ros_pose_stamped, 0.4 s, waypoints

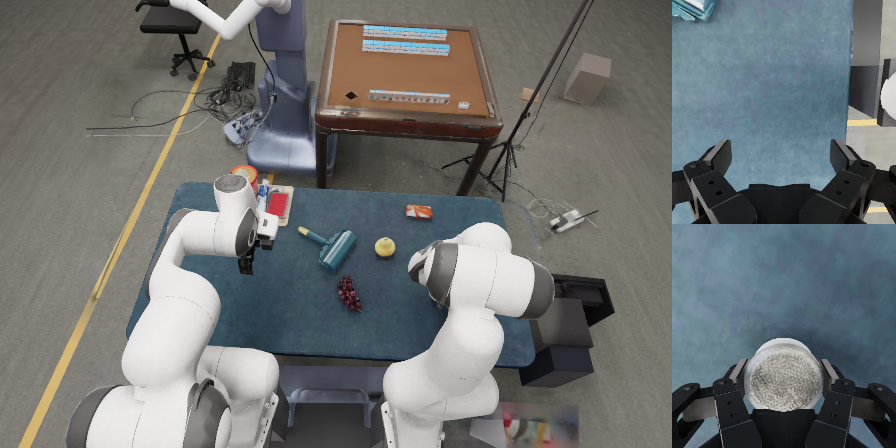R 385 -358 50, 0 0 -100, -86 -52 0, 58. L 324 249 308, -2 1 -100, -100 2 2, 85. Camera -186 -8 1255, 57 2 -82, 7 -100 2
right_pose: {position: {x: 0.3847, y: -0.3585, z: 0.0503}, orientation: {x: -0.871, y: 0.492, z: 0.002, w: 0.001}}
right_gripper: {position: 0.0582}
left_pose: {position: {x: 0.3242, y: 0.2494, z: 0.3083}, orientation: {x: 0.699, y: -0.715, z: -0.011, w: 0.004}}
left_gripper: {position: 0.0850}

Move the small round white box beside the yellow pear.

right_pose: {position: {x: 0.3809, y: -0.3563, z: 0.0554}, orientation: {x: -0.870, y: 0.493, z: 0.002, w: 0.001}}
right_gripper: {position: 0.0180}
